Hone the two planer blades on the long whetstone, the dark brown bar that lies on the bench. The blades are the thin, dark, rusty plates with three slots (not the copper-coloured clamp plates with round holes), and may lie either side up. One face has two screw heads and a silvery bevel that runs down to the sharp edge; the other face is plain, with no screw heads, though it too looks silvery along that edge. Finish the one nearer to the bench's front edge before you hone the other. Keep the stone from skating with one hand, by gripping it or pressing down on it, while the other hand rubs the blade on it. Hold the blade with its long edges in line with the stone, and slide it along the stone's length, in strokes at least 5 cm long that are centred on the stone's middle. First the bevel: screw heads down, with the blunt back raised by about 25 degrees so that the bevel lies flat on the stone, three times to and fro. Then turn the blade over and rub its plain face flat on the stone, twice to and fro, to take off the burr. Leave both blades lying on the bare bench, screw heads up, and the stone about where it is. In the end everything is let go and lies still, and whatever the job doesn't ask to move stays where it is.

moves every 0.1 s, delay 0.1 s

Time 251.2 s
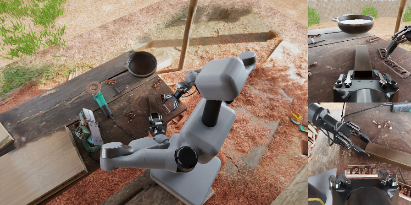C559 R523805413445572458441501581083e651723455 L501805410484541590599501517046e452722302

R489490509500504502490
R490490508500504502490
R491491507499504502490
R490493508499504501490
R489495510500505501490
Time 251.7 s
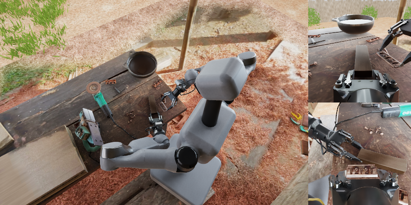C559 R518801416440570461447501585083e650723455 L501805410484541590599501517046e452722302

R488495510500506501490
R489495509499506501490
R489495509499505501490
R488495509500505501490
R492496506500503500490
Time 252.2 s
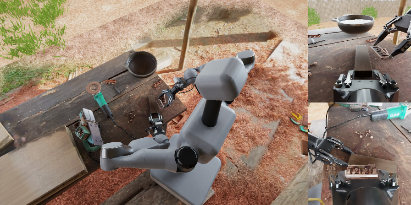C559 R513798421435568467456502590083e648722457 L501805410484541590599501517046e452722302

R493498506500504499490
R490499509500506499490
R487499510501506500490
R488499510501506500490
R488499509500506499490
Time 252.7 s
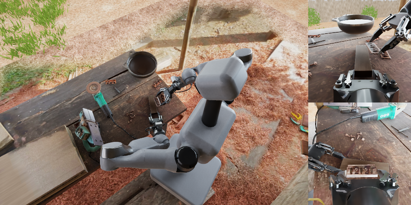C559 R508797425432569473465502594083e644720460 L501805410484541590599501517046e452722302

R490499507500505499490
R491501508501504499490
R491502508501504499490
R491503507501505499490
R492503506501505499490
